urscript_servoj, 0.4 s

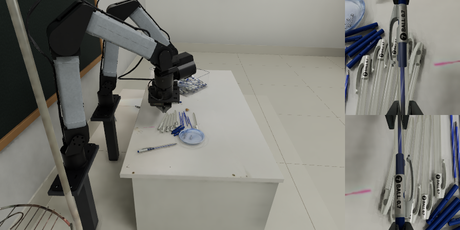R joints 28 94 65 -49 -22 -61, 258 19 90, -2 42 -91, 100 2 -1, 4. L joints 13 102 52 -57 53 109, 256 112 62, 2 -81 -58, -100 -3 0, 7. Camera 296 -754 519, -1 86 -50, 100 1 1
servoj([0.4906, 1.6413, 1.1280, -0.8602, -0.3896, -1.0622]) # right
rq_move(244) # right
servoj([0.2334, 1.7803, 0.9160, -0.9863, 0.9240, 1.9104]) # left
rq_move(237) # left

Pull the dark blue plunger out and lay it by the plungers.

servoj([0.4081, 1.5961, 1.1288, -0.9416, -0.4049, -1.1497]) # right
rq_move(255) # right
servoj([0.2332, 1.7800, 0.9138, -0.9859, 0.9203, 1.9091]) # left
rq_move(255) # left
